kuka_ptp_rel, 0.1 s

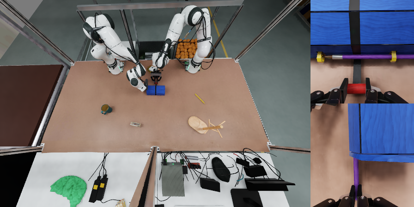R joints 55 21 -8 -129 31 130 -65, 263 -149 32, -43 5 -90, 90 -3 -43, 7. L joints -112 31 38 -133 39 161 -114, 217 25 22, 51 -3 -86, -5 -100 0, 31. Camera 859 38 1039, -33 -2 -94, 0 100 -2

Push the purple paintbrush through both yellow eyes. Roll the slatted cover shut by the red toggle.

R: PTP_REL {A1 0.07, A2 0.14, A3 0.10, A4 0.29, A5 0.00, A6 -0.07, A7 0.22}
R: GRIP(0.0)
L: GRIP(0.0)
